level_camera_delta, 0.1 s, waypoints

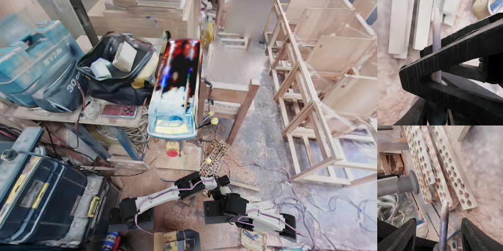R 243 1249 218, -32 51 80, 16 86 -48, 42. L 206 1245 205, 30 87 -40, 26 -48 -84, 17. Camera 1403, 0 83 55, 100 0 0

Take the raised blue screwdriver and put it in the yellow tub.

R498498499500499500501 L503498502501501498483
